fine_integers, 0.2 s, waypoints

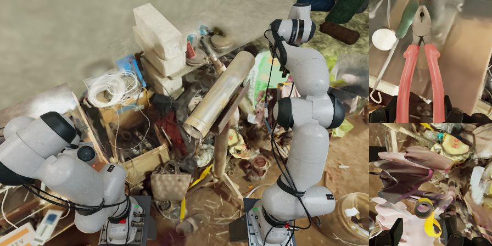R 680 -471 337, -18 -12 -98, 98 -7 -17, 56. L 235 624 47, 18 42 -89, 83 -55 -9, 60. Camera -163 50 1195, 51 1 -86, 2 -100 0
67974,-47097,33686,-22532,-21143,3281,5619,23483,62446,4688,-24755,-12912,-5236,6023

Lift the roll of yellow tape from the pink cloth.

66949,-47509,29490,-22591,-21209,3188,5632,22512,62644,2807,-24977,-12765,-5329,1975
